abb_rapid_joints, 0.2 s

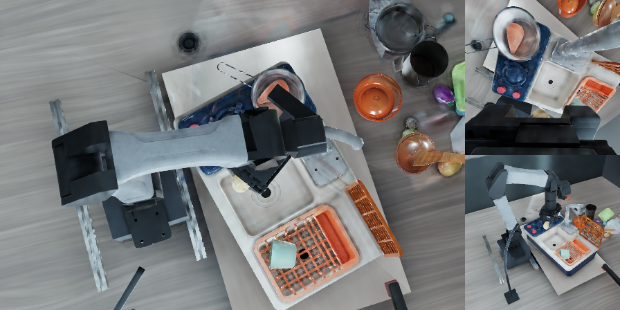R joints -7 78 60 -71 -1 -40, 183 -49 202, 2 1 -100, 55 -84 0, 30. Camera 126 -181 1525, 4 13 -99, 95 -30 0
MoveAbsJ [-6.9,78.0,60.4,-71.4,-0.6,-40.0], vmax, fine, tool0;
g_MoveTo 30.1;

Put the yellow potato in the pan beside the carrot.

MoveAbsJ [9.4,82.0,66.5,-74.0,9.5,-4.6], vmax, fine, tool0;
g_MoveTo 26.4;
